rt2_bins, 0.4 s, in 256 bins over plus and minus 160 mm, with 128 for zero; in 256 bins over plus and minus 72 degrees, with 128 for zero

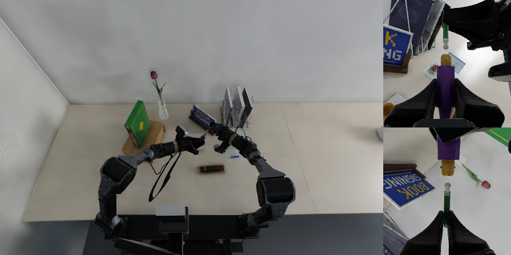R 425 -148 220, 75 57 -32, -12 60 79, 6. L 364 -87 162, 35 -88 -30, -77 -46 45, 22. Camera -100 -24 1043, 53 -2 -85, -2 -100 1

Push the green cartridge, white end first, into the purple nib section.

0 125 130 125 128 128 128 255 128 128 128 128 128 128 255
